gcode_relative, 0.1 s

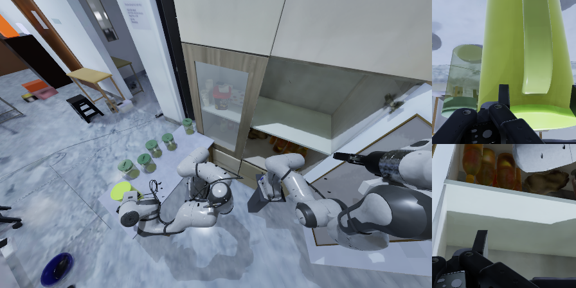R -165 -380 661, 63 -16 -76, 25 97 0, 89. L -214 730 220, 43 60 -68, -81 58 0, 57. Camera -454 136 1104, 63 2 -78, 2 -100 -1

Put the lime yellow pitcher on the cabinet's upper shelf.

T2 G91 G1 X1.0 Y1.3 Z-3.5 A0.0 B0.0 C0.0 S56.9
